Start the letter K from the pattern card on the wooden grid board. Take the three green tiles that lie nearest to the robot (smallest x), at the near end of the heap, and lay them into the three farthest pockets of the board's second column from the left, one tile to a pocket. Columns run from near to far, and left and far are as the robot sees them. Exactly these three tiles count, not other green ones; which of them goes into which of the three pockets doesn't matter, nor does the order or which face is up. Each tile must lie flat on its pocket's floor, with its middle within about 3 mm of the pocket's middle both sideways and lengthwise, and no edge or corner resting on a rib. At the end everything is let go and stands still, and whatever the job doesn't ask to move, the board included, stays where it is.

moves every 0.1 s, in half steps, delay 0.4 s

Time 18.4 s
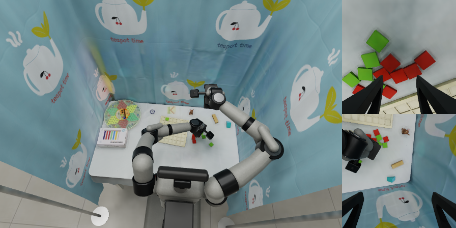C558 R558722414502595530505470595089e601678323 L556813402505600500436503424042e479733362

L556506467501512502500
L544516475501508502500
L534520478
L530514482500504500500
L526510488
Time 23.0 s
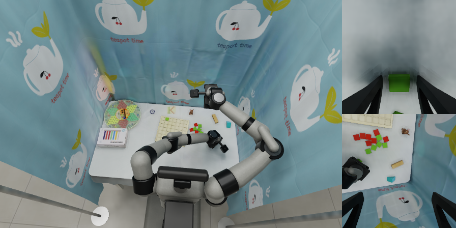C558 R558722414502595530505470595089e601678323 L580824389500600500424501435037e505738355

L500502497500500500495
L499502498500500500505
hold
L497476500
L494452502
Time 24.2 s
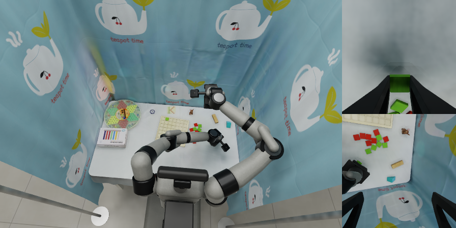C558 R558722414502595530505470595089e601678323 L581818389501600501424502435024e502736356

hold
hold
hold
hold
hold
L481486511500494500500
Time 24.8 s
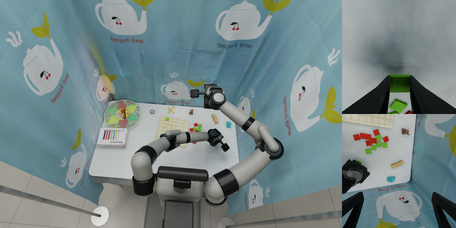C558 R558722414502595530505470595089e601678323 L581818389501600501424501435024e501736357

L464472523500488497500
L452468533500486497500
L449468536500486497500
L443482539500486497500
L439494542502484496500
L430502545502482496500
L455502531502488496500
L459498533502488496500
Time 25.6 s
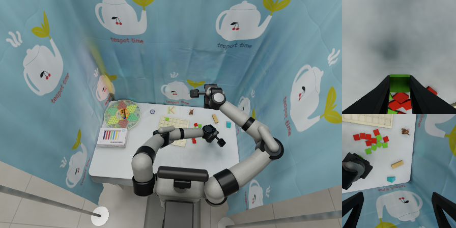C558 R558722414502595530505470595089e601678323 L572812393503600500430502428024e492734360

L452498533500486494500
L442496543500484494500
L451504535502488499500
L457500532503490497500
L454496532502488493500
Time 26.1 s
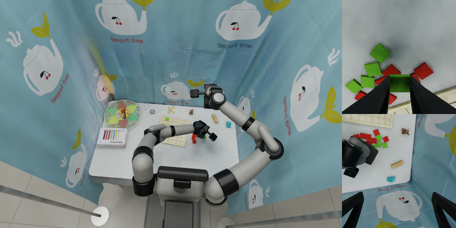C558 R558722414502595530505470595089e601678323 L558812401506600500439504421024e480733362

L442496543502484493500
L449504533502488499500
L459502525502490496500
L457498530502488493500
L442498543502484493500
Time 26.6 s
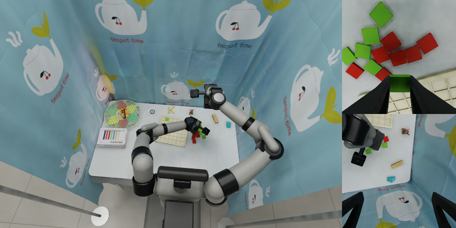C558 R558722414502595530505470595089e601678323 L545811409509600502449506414024e471733362

L453508528500490497500
L457508524499490496500
L452504531498488494500
L436502542500484494500
L447508530502486499500
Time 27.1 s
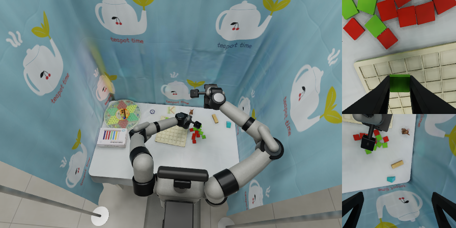C558 R558722414502595530505470595089e601678323 L532810418512599504460509409024e462732362

L453510525500488497500
L448508532499486496500
L436504542500484494500
L447508530502488499500
L459520520500492497500
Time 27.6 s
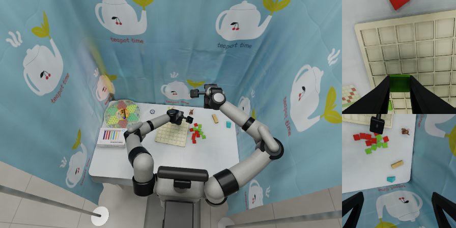C558 R558722414502595530505470595089e601678323 L521810425515599505469509405024e456732360

L465526520500494497500
L463528521500494497500
L470522518
L476518515502496499500
L481516514
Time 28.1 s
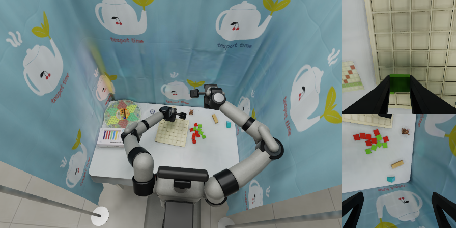C558 R558722414502595530505470595089e601678323 L509812432517598506478510403024e453732359

L488518505
L492518499
L495516497
L496514495
L496514495
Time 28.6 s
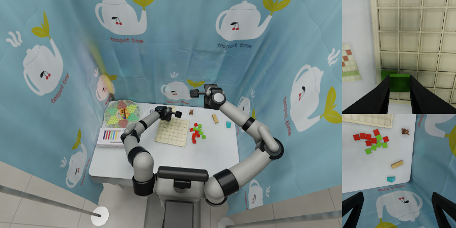C558 R558722414502595530505470595089e601678323 L502816435518598507482510402024e453734359

L492516497
L496516495
L499512496
L499508498
L498504501
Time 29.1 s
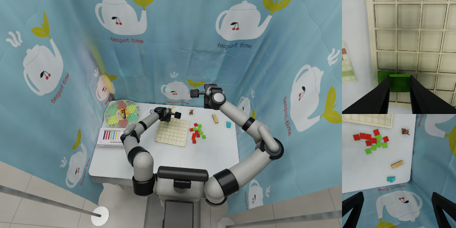C558 R558722414502595530505470595089e601678323 L502818435518598507483510402024e452735359

L500504500
L500504500
L500504500
hold
hold
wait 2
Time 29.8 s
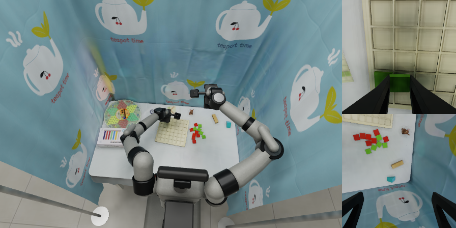C558 R558722414502595530505470595089e601678323 L501819434518598507483510402024e452735358

L499504498
L497508497
L496510495
L496510495
L496506495
L497504497
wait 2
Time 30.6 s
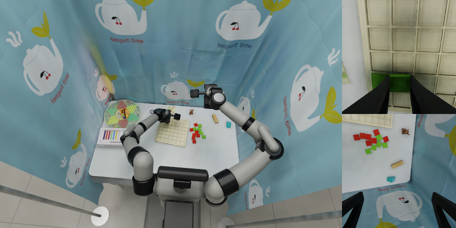C558 R558722414502595530505470595089e601678323 L501821434518598507482511402024e452736358

hold
hold
L496500498
L492500497
L492502497
L496502498
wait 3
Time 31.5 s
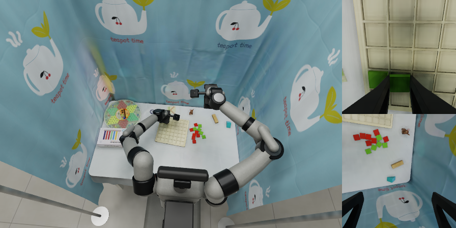C558 R558722414502595530505470595089e601678323 L499821433518598508482511402024e451736357

hold
hold
L499500498
L497500497
hold
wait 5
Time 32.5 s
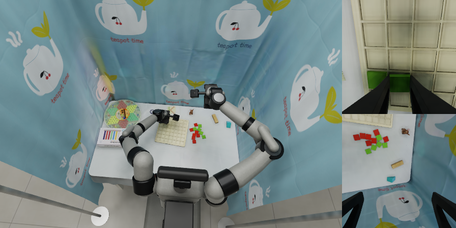C558 R558722414502595530505470595089e601678323 L499821433518598508482511402024e450736357

L502500499500500500514
L502500499500500500507
hold
hold
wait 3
L500470503500500500507
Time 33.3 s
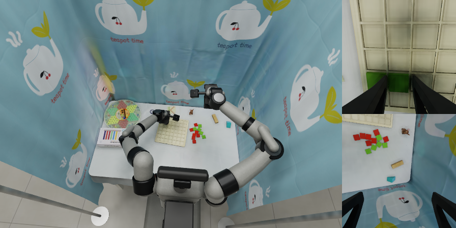C558 R558722414502595530505470595089e601678323 L499821433518598507482511402031e450736357

L500442503500500500507
L498454504
L497478508
hold
L497502497
L497502497
L497502497
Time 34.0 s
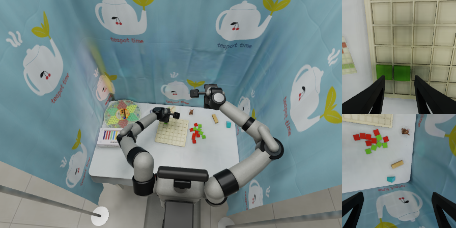C558 R558722414502595530505470595089e601678323 L499814433518598508482512402037e448733357

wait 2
L518496490500512503500
L538490483500522503500
L555480481503528503500
L557470490505528503500
L571476484505532503500
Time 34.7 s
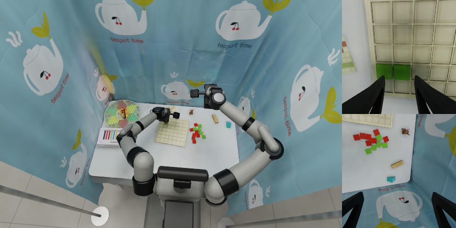C558 R558722414502595530505470595089e601678323 L499814432518598507481511402037e448732357

L577488478504536505500
L555492484501526502500
L555490487503524503500
L558492484504530505500
L546494489503524503500
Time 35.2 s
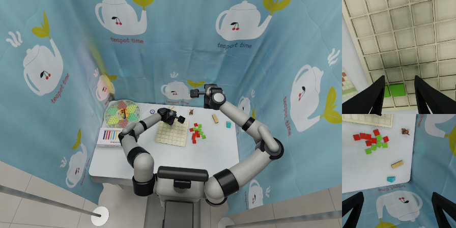C558 R558722414502595530505470595089e601678323 L510813427515599503460509409037e451731358

L556490486503526503500
L558492484505530506500
L545494488503522503500
L557492483501524502500
L559494483504530505500
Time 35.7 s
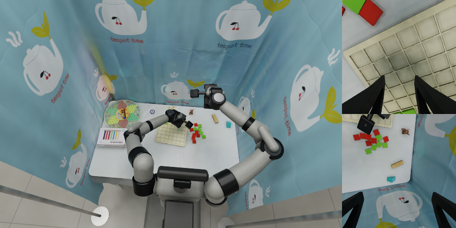C558 R558722414502595530505470595089e601678323 L524812421513599500440508420037e457731360

L545496488504524505500
L557492483503526503500
L559492483504530505500
L545494488503522503500
L555492481503526503500
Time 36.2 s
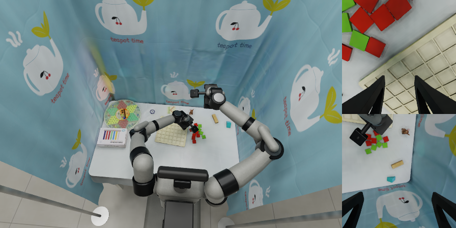C558 R558722414502595530505470595089e601678323 L535813416509600499424507435037e465731362

L559494483502532506500
L546494486503522503500
L560490480503524500500
L561496479504530505500
L547496483501524504500
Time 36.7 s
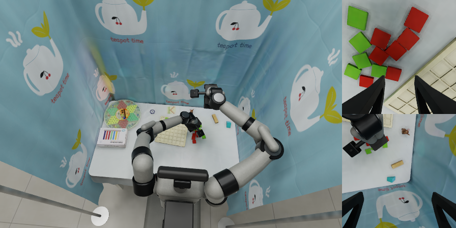C558 R558722414502595530505470595089e601678323 L547813412505600498412504453037e474731363

L550502481500518500500
L541516486501514502500
L538520486501512502500
L542510485502512499500
L538504488500510497500
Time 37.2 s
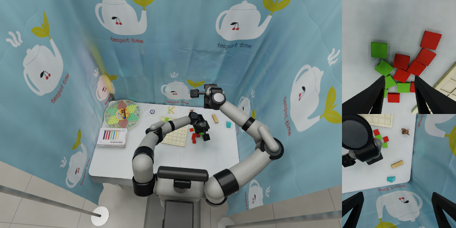C558 R558722414502595530505470595089e601678323 L559812407502600499404502473037e485731363

L525502492500506497500
L516506497
L514510498
L513510497
L512506495
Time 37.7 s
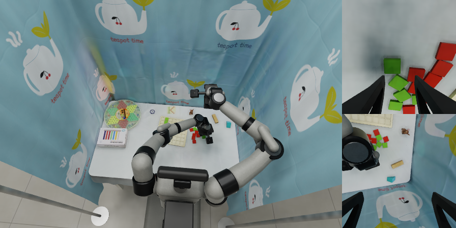C558 R558722414502595530505470595089e601678323 L565816404500600499402500481037e494733361

L511504498
L511506498
L511506498
L511502498
L510498499
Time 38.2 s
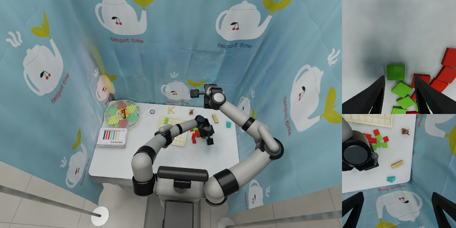C558 R558722414502595530505470595089e601678323 L567819403500600499402500481037e496733360

L507498499
L506498500
L506498500
L506498500
hold
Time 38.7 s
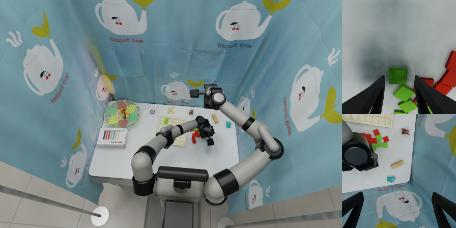C558 R558722414502595530505470595089e601678323 L568820403500600499402500481037e498734360

hold
hold
hold
L500508500
L500512500
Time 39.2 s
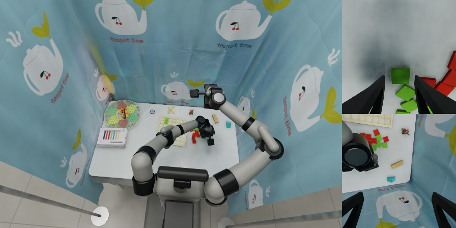C558 R558722414502595530505470595089e601678323 L568820403501600500402500482037e498734360

L500514497
L502510499
L503510497
L502510499
L502510499
L502506499
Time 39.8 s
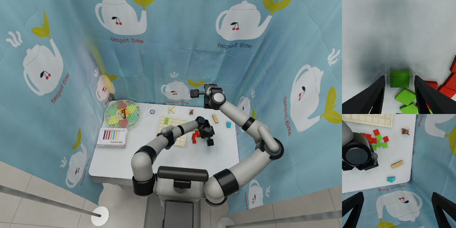C558 R558722414502595530505470595089e601678323 L568822403500600500402500482037e499734359

hold
hold
hold
hold
hold
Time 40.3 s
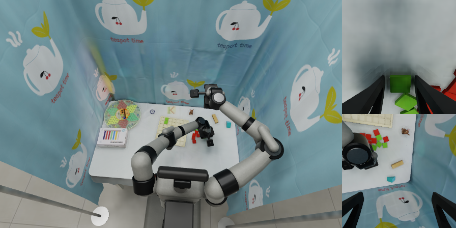C558 R558722414502595530505470595089e601678323 L568824403500600500402500482037e501735359

hold
L502502499500498500481
L502502499500498500481
L502502499500500500490
L497500500500500500495
L497500500500500500495
L496502501501500502495
L498500501500500500505
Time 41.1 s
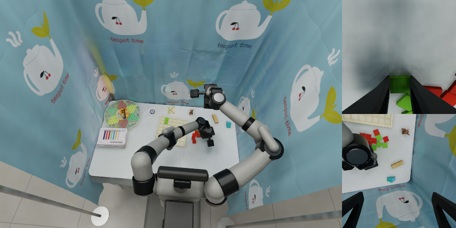C558 R558722414502595530505470595089e601678323 L569824403501600500402501481024e501735359

hold
L496476501
L493452504
L489460512
L490480516
L494496505
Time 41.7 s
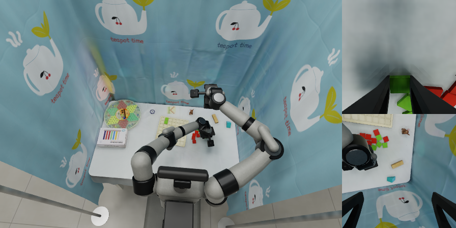C558 R558722414502595530505470595089e601678323 L569824402501600499402501482024e501735359

L497496503
L498496501
L497496503
hold
hold
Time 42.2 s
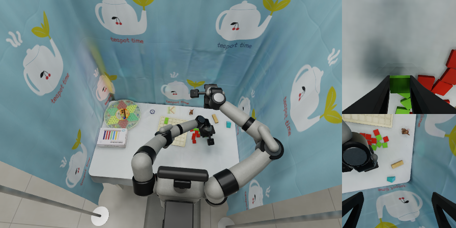C558 R558722414502595530505470595089e601678323 L568818403502600500402501482024e496733360

hold
hold
hold
hold
hold
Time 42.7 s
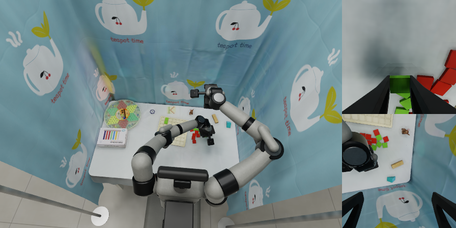C558 R558722414502595530505470595089e601678323 L568818403501600500402501482024e495733361

hold
L482486507499488498500
L462472514499476496500
L444468524500470497500
L436472527499468498500
L433484526500468497500
L430496529499468496500
L445506522500476497500
L444504524500474497500
L444500524499470493500
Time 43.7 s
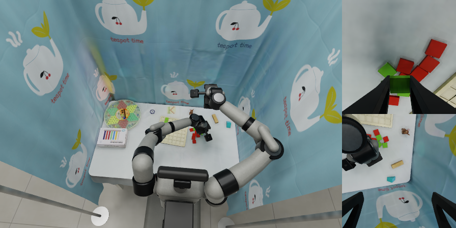C558 R558722414502595530505470595089e601678323 L559811406505600499408504460024e482732363

L458498518499476493500
L444502524499474496500
L443500526500470494500
L454500524500476494500
L447504522499474496500
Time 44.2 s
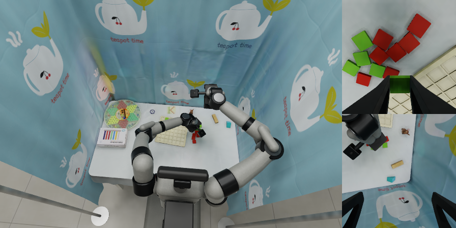C558 R558722414502595530505470595089e601678323 L544812411508600499421506439024e470731363

L443502520499468493500
L453502519500474494500
L445506522499474496500
L445504522499470493500
L455502518500476494500
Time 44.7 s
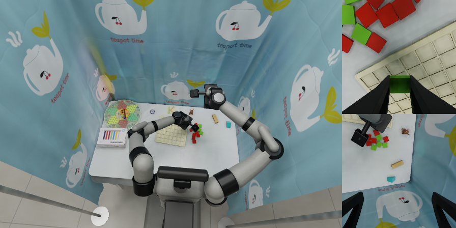C558 R558722414502595530505470595089e601678323 L531811417511599501437508422024e460731361

L446506520499474496500
L445504522499470493500
L452502521500476494500
L452516518500480497500
L462522514499484496500
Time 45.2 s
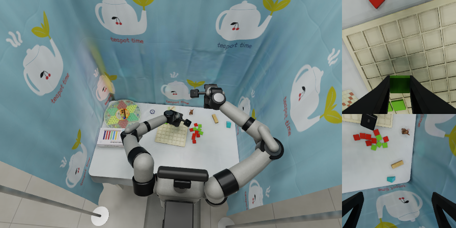C558 R558722414502595530505470595089e601678323 L518811422514599503458509410024e452731359

L461526513500484497500
L459524514499484498500
L467520510499488498500
L475514511502490499500
L483516504
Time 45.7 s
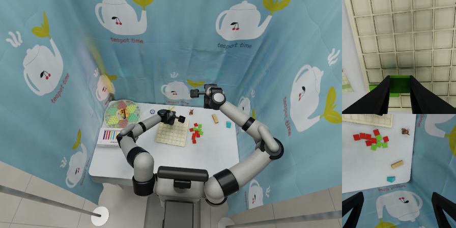C558 R558722414502595530505470595089e601678323 L507813426518598506475510404024e448732357

L487518498
L489518496
L492516497
L493516498
L493514498
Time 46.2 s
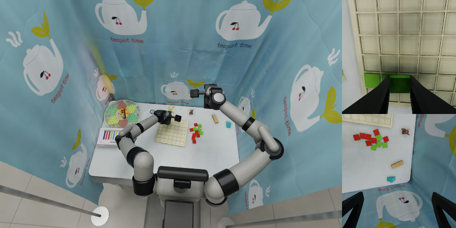C558 R558722414502595530505470595089e601678323 L502816428518598507482511402024e446734356

L492516497
L493512498
L494508500
L497506500
L497506500
